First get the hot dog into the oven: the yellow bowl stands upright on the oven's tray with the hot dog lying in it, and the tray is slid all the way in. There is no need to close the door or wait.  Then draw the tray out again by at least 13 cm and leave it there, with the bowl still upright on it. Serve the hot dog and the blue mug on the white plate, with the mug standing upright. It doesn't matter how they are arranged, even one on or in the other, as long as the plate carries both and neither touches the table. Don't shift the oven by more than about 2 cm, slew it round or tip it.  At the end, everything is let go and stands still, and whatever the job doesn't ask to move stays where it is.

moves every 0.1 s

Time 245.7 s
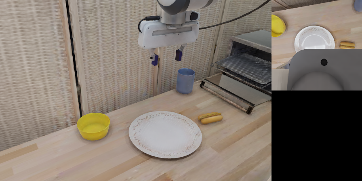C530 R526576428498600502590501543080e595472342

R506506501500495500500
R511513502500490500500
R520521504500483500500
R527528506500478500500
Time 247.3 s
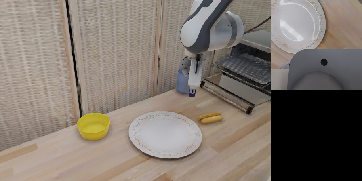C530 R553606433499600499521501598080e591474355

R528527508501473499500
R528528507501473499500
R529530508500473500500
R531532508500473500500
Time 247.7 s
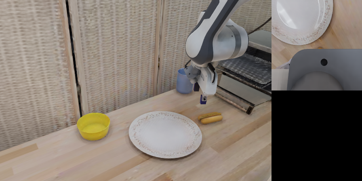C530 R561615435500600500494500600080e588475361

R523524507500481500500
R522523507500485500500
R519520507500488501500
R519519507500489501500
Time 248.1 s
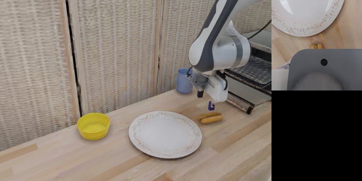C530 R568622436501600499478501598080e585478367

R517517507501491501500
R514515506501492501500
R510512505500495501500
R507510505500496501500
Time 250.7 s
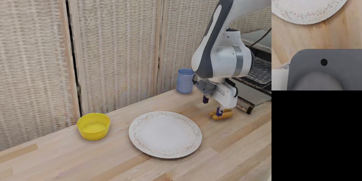C530 R576630439500600500469500595080e584482376

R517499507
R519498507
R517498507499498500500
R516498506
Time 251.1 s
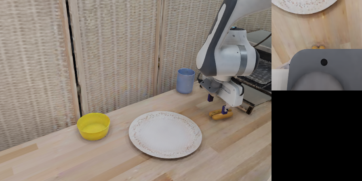C530 R582629441500600501468499595080e586482377

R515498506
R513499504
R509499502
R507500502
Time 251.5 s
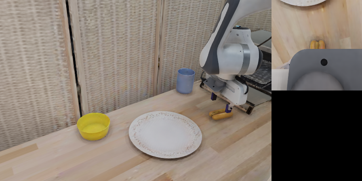C530 R586629443500600501468499595080e587482378

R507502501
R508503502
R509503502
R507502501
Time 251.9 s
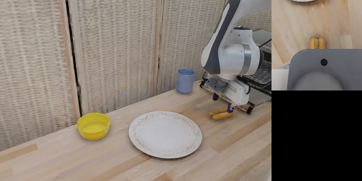C530 R588630444500600501468499595080e588483379

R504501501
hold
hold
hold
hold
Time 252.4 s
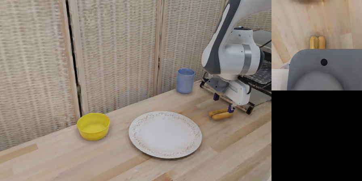C530 R589630444500600501468500595080e588483379

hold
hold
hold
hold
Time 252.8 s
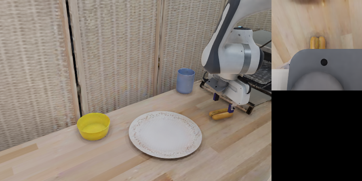C530 R588630444500600499468500595080e588483379

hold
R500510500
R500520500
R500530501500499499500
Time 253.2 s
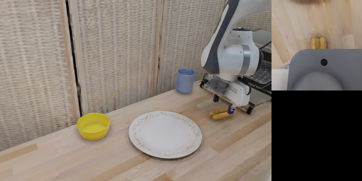C530 R588632443499600498468501595080e588484381

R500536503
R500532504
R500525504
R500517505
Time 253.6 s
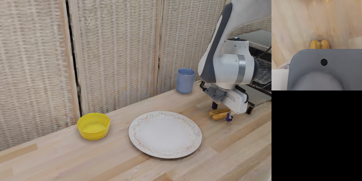C530 R588640443500600497467503594080e586489388

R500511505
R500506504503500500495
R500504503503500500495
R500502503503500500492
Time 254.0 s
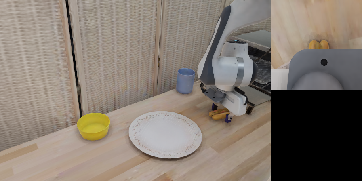C530 R588642444500600498467502594075e586490390

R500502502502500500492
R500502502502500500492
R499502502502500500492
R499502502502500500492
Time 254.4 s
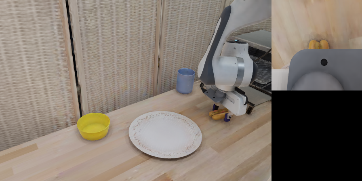C530 R589642444500600498467502594062e586490390

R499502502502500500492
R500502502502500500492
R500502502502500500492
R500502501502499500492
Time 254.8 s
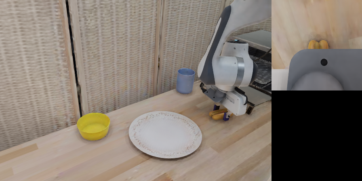C530 R588642444500600498467502594050e587490390

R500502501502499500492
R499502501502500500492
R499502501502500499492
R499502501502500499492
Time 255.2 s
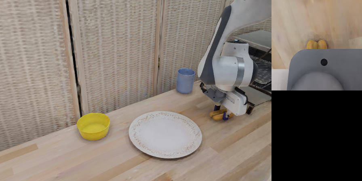C530 R589642444500600498467502594045e587490390

R499502501502500499495
R499502501502500499495
R499488501502500499506
R499475501
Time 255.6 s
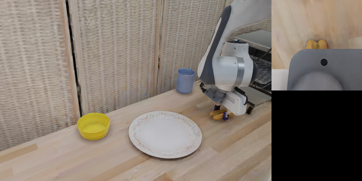C530 R588641444500600499466501594045e587490389

R496457499
R492443496
R478446490500500500500
R466455483500499501500
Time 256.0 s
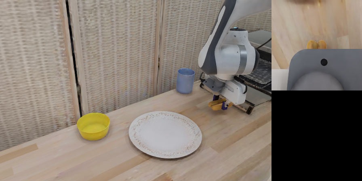C530 R585630447500600500465500594045e586484381

R461467479
R458479478499498500500
R458487479
R456492481499498499500
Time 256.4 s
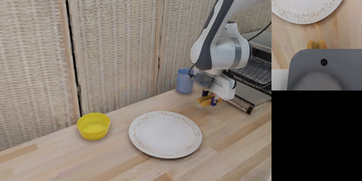C530 R572624443499600501462499593045e585480374

R468494484
R467494485
R466493486499499499500
R460493486
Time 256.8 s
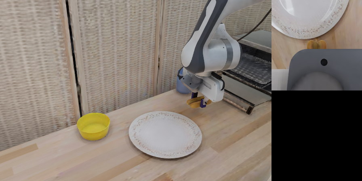C530 R561624440499600500460499592045e582480372

R468493489
R465493490499499499500
R463493490499498499500
R458493490
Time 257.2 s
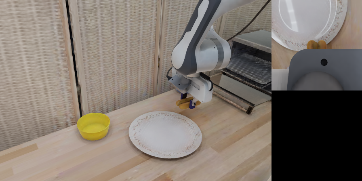C530 R549623437499600500458499591045e579480371

R467495492
R466496492500499498500
R464497492500499498500
R459498491499498498500
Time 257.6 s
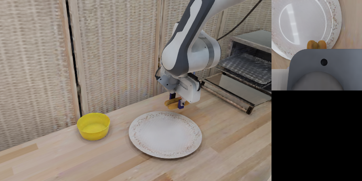C530 R538622434498600500455499590045e576481370

R467499493
R466500493
R464500494500499497500
R458500493500498497500
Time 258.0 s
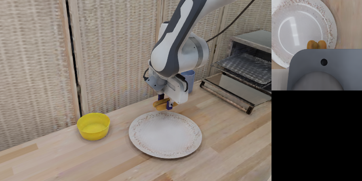C530 R527622432498600500453499588045e573482370

R466500494
R465501493
R464501494499499498500
R458500493500499498500
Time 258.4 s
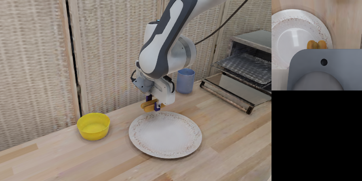C530 R515621429498600500451499587045e569483370

R467500495
R465500494500499497500
R463501494500499497500
R458500494500498497500
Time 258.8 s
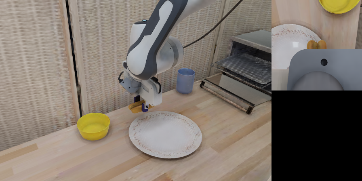C530 R504621427498600500449499586045e565485370

R467501495500499497500
R465501495500499497500
R463502495500499497500
R457502495500499497500
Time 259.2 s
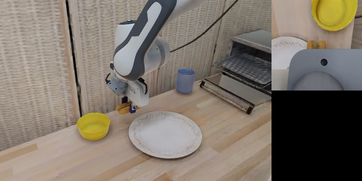C530 R493621425498600499446499584045e560488370

R467502496
R466504496
R464505496501500497500
R461506496501500497500
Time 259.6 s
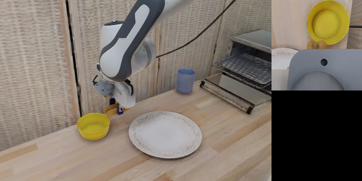C530 R482621422498600499445500584045e556491371

R460507495
R463508496501501497500
R469508497501501497500
R475508499501501497500
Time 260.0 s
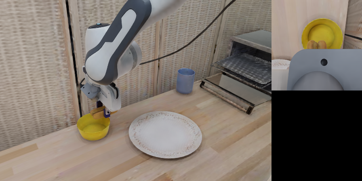C530 R471623420498600499444500583045e550495372

R480507500501501497500
R487505501501501497500
R489504501501501497500
R491503501502502497500
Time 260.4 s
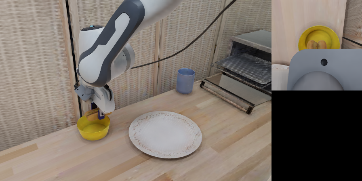C530 R467624420498600498444500583045e548498372

R491502500502502497500
R490503500502501497500
R490503500501501497500
R491503500501501497500
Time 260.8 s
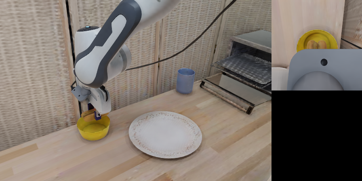C530 R464624419498600499444500583045e546499373

R494503501501502497500
R497502501501502497500
R499501501502502497500
R500501501502501497500
